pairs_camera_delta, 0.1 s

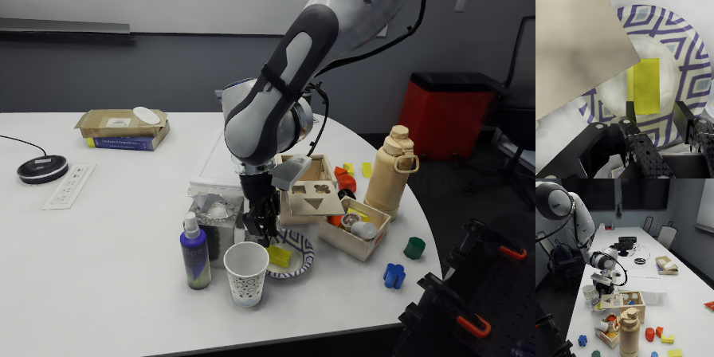R 2 135 736, 17 92 35, -43 39 -82, 41. Camera 592, 3 -83 -56

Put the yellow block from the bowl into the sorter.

position x=+1 y=+1 z=-1 rotation rx=-0.1 ry=-0.1 rz=+0.0 grip=-1
